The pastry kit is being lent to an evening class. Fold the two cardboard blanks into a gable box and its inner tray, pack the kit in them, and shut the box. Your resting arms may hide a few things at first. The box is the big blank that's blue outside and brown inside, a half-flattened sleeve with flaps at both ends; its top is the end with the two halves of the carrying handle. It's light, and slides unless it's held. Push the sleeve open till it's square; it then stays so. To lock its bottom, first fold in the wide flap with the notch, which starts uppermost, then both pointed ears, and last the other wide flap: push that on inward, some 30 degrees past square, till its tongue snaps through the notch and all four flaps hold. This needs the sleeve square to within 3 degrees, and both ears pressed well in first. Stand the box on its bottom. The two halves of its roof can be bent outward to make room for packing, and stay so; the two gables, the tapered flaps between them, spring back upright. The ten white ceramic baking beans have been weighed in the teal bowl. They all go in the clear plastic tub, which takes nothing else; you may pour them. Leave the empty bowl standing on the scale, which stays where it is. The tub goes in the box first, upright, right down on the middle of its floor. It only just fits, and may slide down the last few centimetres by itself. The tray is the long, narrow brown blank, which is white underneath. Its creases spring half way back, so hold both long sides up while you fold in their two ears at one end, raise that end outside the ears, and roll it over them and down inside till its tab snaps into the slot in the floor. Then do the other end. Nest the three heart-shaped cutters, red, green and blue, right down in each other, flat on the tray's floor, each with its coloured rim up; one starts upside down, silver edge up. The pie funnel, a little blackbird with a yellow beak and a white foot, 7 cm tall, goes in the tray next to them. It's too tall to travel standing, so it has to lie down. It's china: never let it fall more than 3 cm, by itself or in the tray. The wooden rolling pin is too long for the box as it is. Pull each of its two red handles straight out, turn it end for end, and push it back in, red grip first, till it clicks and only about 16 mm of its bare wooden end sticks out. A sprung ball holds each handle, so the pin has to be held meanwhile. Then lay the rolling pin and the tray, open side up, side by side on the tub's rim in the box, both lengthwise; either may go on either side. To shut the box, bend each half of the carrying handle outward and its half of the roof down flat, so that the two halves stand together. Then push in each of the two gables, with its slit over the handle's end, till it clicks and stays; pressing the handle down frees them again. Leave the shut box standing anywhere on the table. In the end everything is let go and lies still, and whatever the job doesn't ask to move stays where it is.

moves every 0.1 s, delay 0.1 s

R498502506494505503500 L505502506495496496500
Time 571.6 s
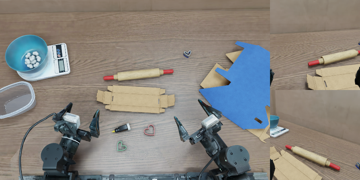C569 R536671302443502582582488557091 L453681306527509596596496473091

R496505513489510506500 L509503511489492492500
R498507519485516509500 L508506516485487488500
R505504524484522511500 L500500519486481486500
R510499526485525512500 L496498521487478485500
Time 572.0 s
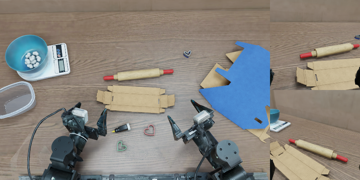C569 R531678304445513583583497555091 L459685308527521594596487475091

R510493527486527514500 L497499521487477484500
R509491527487526515500 L499498521487478484500
R507491527487526515500 L501497520488478483500
R507491527488526516500 L501496520488478483500
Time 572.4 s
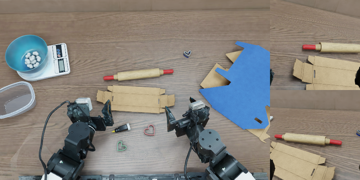C569 R532684311463529588593511535091 L461689313514537592596474496091

R505490526489526517500 L502499520488479482500
R505493525489525517500 L504499520489479482500
R504494525488525516500 L506499520489480482500
R502493526489524517500 L506500520488480482500
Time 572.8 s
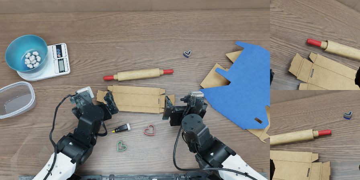C569 R533689318482545587597521509091 L462693318502553585591464521091

R500492527490524518500 L506498521489480482500
R499494527490524517500 L507499522489480482500
R500495527490525517500 L509501521489481482500
R499495528490525517500 L510502521489482481500
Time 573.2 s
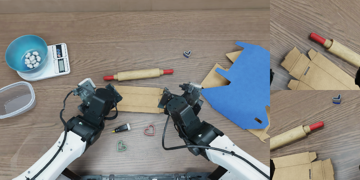C569 R533693324495560580594529484091 L464696323495567574580459544091

R498496528490524516500 L512503520488482481500
R496497528490524516500 L513504520488483482500
R494499527490523516500 L514504521488483482500
R493500527490522516500 L513505520487483482500
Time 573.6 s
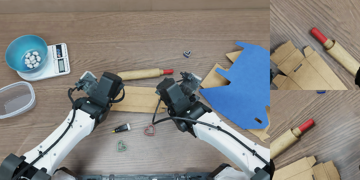C569 R534696330506574567585531458091 L467699327493579561565457563091

R493501527490522516500 L513505520487483482500
R493502527490522516500 L514506520487483482500
R492503528489522516500 L515507519486483482500
R492504527489522515500 L515507519486483482500
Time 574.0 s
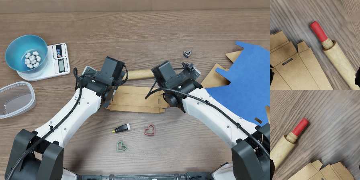C569 R533700336511585551571530436091 L471702332496589545547461580091

R491505527489522514500 L515507519486483482500
R491506526488522514500 L515508519486483482500
R492506527488522514500 L515509518485483483500
R492507527488522514500 L516509517484484483500
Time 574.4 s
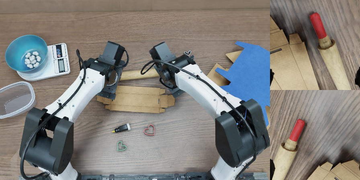C569 R532704342512594532553522418091 L475705337504595530527470592091

R492507526489521513500 L516508518485484483500
R492504520493515510500 L512505513490488487500
R493504518494514509500 L511505511491489488500
R494502517494513508500 L510505509490490489500
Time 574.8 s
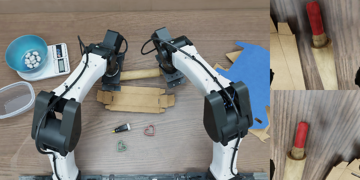C569 R530707347507598517535514407091 L479707342513598518511481598091

R495504518494513507500 L509506512491490490500
R497504515495511506500 L507506509492491492500
R496503513495510505500 L508504506492492492500
R496502512495510505500 L509503506492492492500
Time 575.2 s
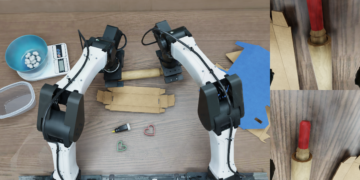C569 R529709350503600508525507403091 L481708345519598511502489599091

R495503513495510506500 L509504507492492491500
R495504513495511506500 L509505506491492492500
R496503511496509505500 L508504504493493493500
R498502509498507503500 L506503504495495495500
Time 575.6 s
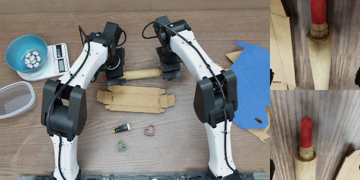C569 R528710352498600500518500402091 L483709346525597505495496600091

R499500507500504502500 L503502503497497496500
R500500507501503501500 L502502503498497497500
R501500506501503500500 L501503502498498498500
R502500507501503500500 L500503501498498499500
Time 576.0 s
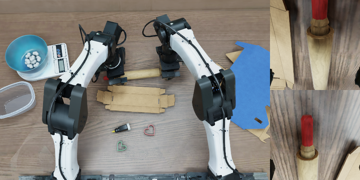C569 R527710352496600499515499401091 L485709346527596503493499600091

R502500505 L500503502
R502501503
hold
hold
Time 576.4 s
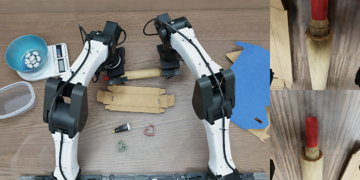C569 R527710354496600499513500401091 L485710347528596503492500600091

hold
hold
R504508499499500499486 L500507501499499500487
R508516499497501499486 L501515502498499500487
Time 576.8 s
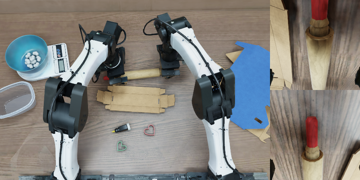C569 R527710354496600499513500401088 L485710347528596502491500600087

R509518499497501499479 L501518503498499500480
R509519499497501499485 L502517503499498500486
R505517499498500499480 L502516504500498500481
R502516498498499499486 L502518502500498500487
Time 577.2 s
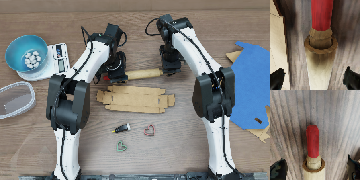C569 R529713355497600498511498401060 L485715347528596500490503599061

R501521497498498499484 L500524498499499501494
R502524496498498499489 L499527493
R502520494497498499495 L498523491497500501500
R502519496499498499500 L499518494499500501500
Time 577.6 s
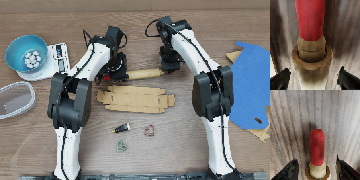C569 R529717356497600498510499401041 L485720349528596502488501599052

R501518499501498500500 L500514498
R501516498 L500512497501500500500
R502510495 L500511495
R502508495 L499509493
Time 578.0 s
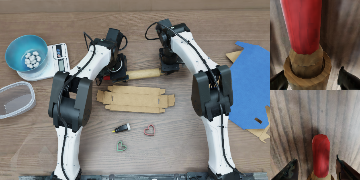C569 R529721357496600500510500401040 L486723350529596504488500599052

R502508495 L499506494
R502508495 L500505495
R502507495 L500505495
R502507495 L500503495
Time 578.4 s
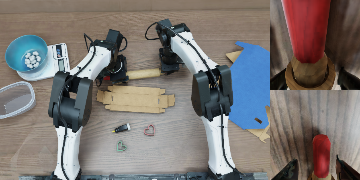C569 R529721356496600500510500401040 L485724349529596504488500599052

R502505496 L500503495
R501503498 L499503495
L499503496
L498503496
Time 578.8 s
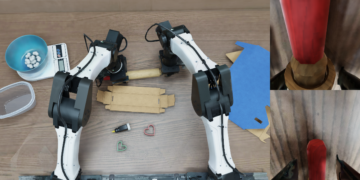C569 R529723355496600498511499401040 L485724349529596504488499599052

R500499500500499500469 L498503496498500501475
R500499500500499500469 L498503496498500501475
R500499500500500500486 L499502497499500501488
R500499499500500500493 L499502497499500501491
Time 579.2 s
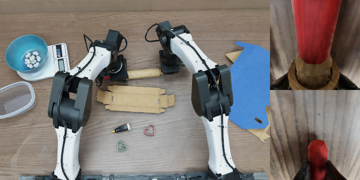C569 R529723355496600499512499401016 L486724349529595505488499599036

R500499499500500500493 L499502497499500501491
R500499499500500500494 L498502498499500501491
R503499500 L497503497498500502490
R506499500500501499490 L496504497
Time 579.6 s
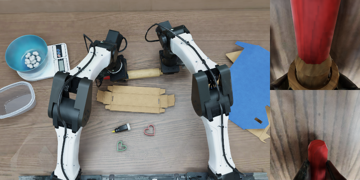C569 R529723356496600499512499401016 L486724349529595505488499599036

R509498501500501498490 L494505497498499502490
R511498501500502497490 L494506497498499502490
R513498502500502496490 L494506496497499503490
R515498501501502495490 L493507495497499504490
R514498502501502495490 L493507495497499504490
R514498501501502495490 L493507495497499504490
R514498502501502495490 L493507495497499504490
R514498502501502495490 L493507495497499504490
R514498501501502495490 L493507495497499504490
R514498502501502495490 L493506495497499504490
R514498501500502495490 L493506496497499504490
R514498501501502495490 L493507496497499504490
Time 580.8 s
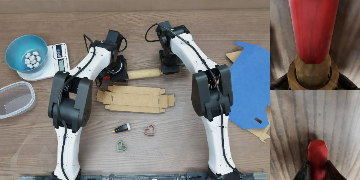C569 R529723356497600499512499401016 L486724349529596504488500599036

R513498502501501496490 L493506497498499504490
R511498502501501496490 L493506499499500504490
R507499502 L492507499499500503490
R492498500 L493506500499500503490
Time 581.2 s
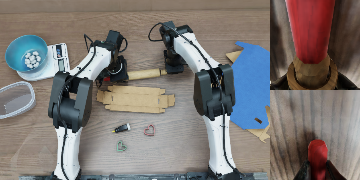C569 R537723356505600499509499400016 L486724348529596503488501599036

R480498498500498506490 L493506500500500503490
R479498498500498507490 L493507500500500503490
R480497499500498507490 L494506500500500503490
R484497499500498506490 L493506500500500503490
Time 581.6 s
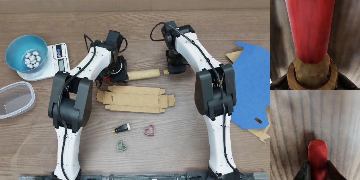C569 R537723356505600499509498400016 L485724348529596502488501599036

R490497501500499504490 L494506500
R495497502 L494507500
R497497503 L494506500
R499497504 L494506500
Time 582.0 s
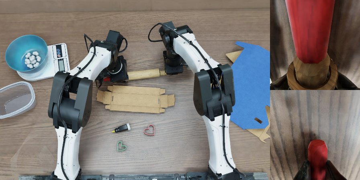C569 R534724355501600498510497401016 L485724348529596502488501599036

R499497504 L493507500
R499497504 L494506500
R500498502 L493506500500500503490
L494507500
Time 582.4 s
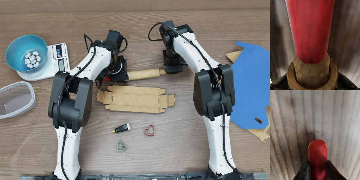C569 R534723356501600499510499401016 L485724348529596502488501599036

L494506500
L493506500500500503490
R510499500500500501490 L494507500500500503490
R518497501500501502490 L494506500
R518497499 L493506500
R519498499500500503490 L497505501500500502490
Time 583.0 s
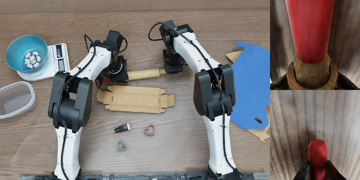C569 R534723356500600499511499401016 L485724348529596502488501599036

R518498501500499504490 L500502502501501501490
R514498500500498503490 L501502503
R510498499 L502502503502501500490
R507498498500477502490 L502502503
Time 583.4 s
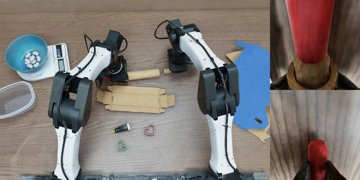C569 R538723357498600499512499401016 L485724348529596502488501599036

R506498497499455502490 L502502503
R506498497499438501490 L502502503
R507498497500429501490 L502502503
R507498497500425501490 L502502503
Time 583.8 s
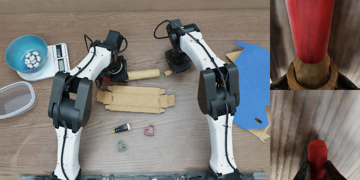C569 R538723357497600497551499414016 L485724348529596502488501599036

R507497497500422500490 L502502503
R507497497500421500490 L502502503
R507496498500421500490 L502502503
R507496498501421499490 L502502503
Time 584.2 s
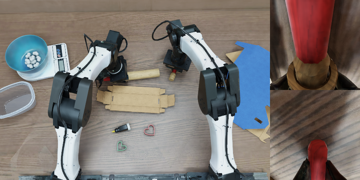C569 R538723357497600494596501473016 L485724348529596502488501599036

R507496498501420499490 L502502503
R507496497501420499490 L502502503
R507497497500420499490 L502502503
R506497497500420499490 L502502503
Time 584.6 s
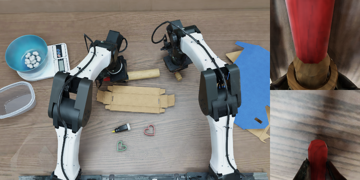C569 R538723357500600494588503548016 L485724348529596502488501599036

R506497497500420500490 L502502503
R506497497500420500490 L502502503
R505497497500420500490 L502502503
R501497497500442500490 L502502503
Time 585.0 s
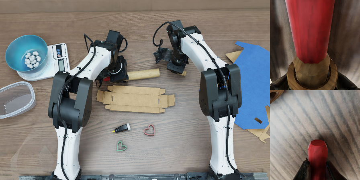C569 R538723357504600495528504596016 L485724348529596502488501599036

R498497496500465501490 L502502503
R496498496500483501490 L502502503
R495498496500492501490 L502502503
R492498496500496501490 L502502503
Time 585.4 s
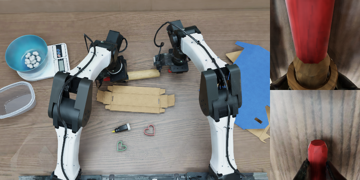C569 R538723356505600497491504600016 L485724348529596502488501599036

R490498496 L502502503
R491498496 L502502503
R495498497 L502502503
R498498498 L502502503
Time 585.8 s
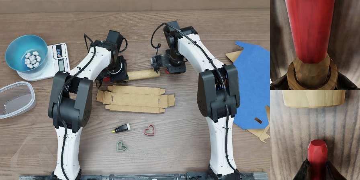C569 R535723356505600497488504599016 L485724348529596502488501599036

R499498499 L502502503
R499498499 L502502503
R499498499 L502502503
R500498499 L502502503
R499498499 L502502503
R499498499 L502502503
R499498499 L502502503
R499498499 L502502503
R500498499 L502502503
L502502503
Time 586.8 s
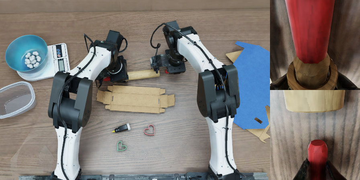C569 R535722356505600497488504599016 L485724348529596502488501599036

L502502503
R501502498 L502502503
R501502498 L502502503
R501502499 L502502503
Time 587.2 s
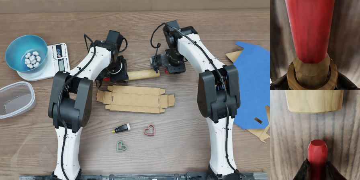C569 R535722355504600497488503599016 L485724348529596502488501599036

L502502503
L502502503
L502502503
L502502503
R498500501 L502502503
R496499502 L502502503
R490499501500500502490 L502502503
R483500501500500504490 L502502503
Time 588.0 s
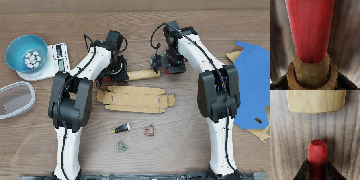C569 R534722355504600497489504599016 L485724348529596502488501599036

R477500500500499506490 L502502503
R475500500500499506490 L502502503
R481500502500499505490 L502502503
R483501502500500505490 L502502503
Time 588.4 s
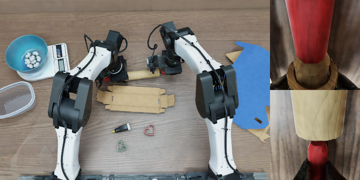C569 R530722354500600496488504599016 L485724348529596502488501599036

R484501504500500505490 L502502503
R483501504500500505490 L502502503
R484502503501499504490 L502502503
R485503504500499507490 L502502503
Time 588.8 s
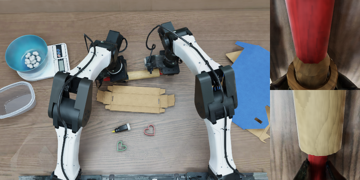C569 R526722354496600496489504599016 L485724348529596502488501599036

R483503502499499510490 L502502503
R481504500498499513490 L502502503
R482504500498499513490 L502502503
R488504499498499509490 L502502503
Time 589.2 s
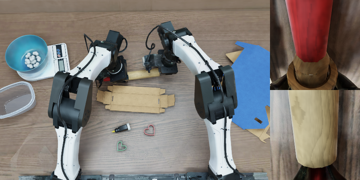C569 R523722355489599496489502599016 L485724348528596502487501599036

R490503499498499507490 L503502503
R491503499499499506490 L503502502
R491503499499499505490 L503502503
R491502499499499505490 L503502502
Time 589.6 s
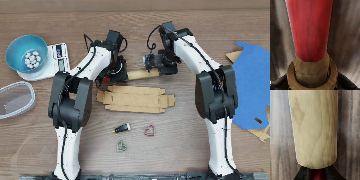C569 R523723355486599496489502599016 L485724348528596503487501599036

R492501498499499504490 L504502502
R492501498499499504490 L504502502
R493501498499499503490 L504502502
R493501498499498503490 L505502502
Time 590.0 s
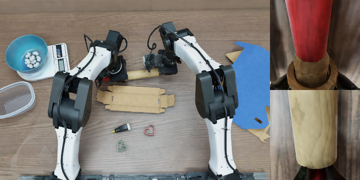C569 R523723355485599496489502599016 L485724348527596503487501599036

R493501498499499503490 L505502502
R493501498499499503490 L505502502
R494501498499499503490 L505502502
R494501498499499502490 L505502502
R494501498 L505502502
R494501498 L505502502
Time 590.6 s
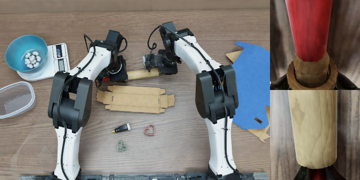C569 R522723355484599496489502599016 L485724348527596503487501599036

R495501499 L505502502
R495501498 L505502502
R495501499 L505502502
R496501499 L505502502
R496501499 L505502502
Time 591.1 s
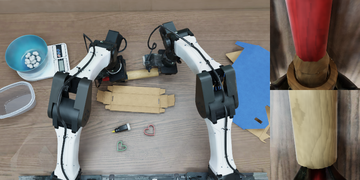C569 R522723355483598496489503599016 L484724348527596503487501599036

R496502499 L505502502
R497501499 L505502502
R497502499 L505502502
R498501499 L505502502
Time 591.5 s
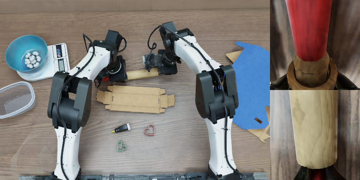C569 R522722355482598495489503599016 L484724348527596503488501599036

R498502500 L505502502
R498502500 L506502502
R499502500 L506502502
R499502500 L506502502
L507502502
L507502502
L507501502
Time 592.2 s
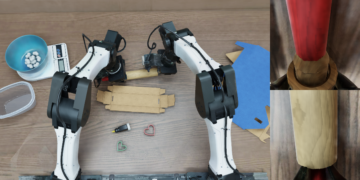C569 R521722355482598496489503599016 L483724348527596503487501599036

L507502502
L508502502
L508501502
R501501499499499500525 L508502502
R501501499499499500525 L508502502
R502501499500500499516 L509502502
R505501499 L510501502501500496490
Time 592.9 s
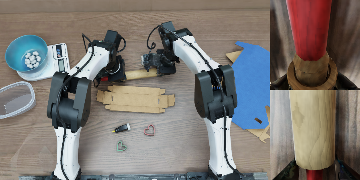C569 R520723355480598495488502599039 L483724348526597503488500599036

R505501499 L510502502501500496490
R505501499 L510501502500500496490
R519498500500501496500 L510502501500500496490
R534495501500502495500 L510501502501500496490
R542493502500502494500 L510501502501500496490
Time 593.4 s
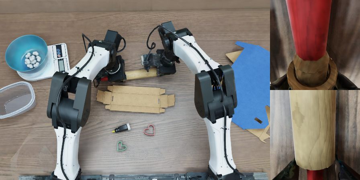C569 R520723355480598495487503599039 L483724348526597503488500599036

R549496503499502501500 L510501502501500496490
R557497506499503507500 L510501502500500496490
R559498509499504512500 L510502501500500496490
R554497511501503516500 L510501502501500496490
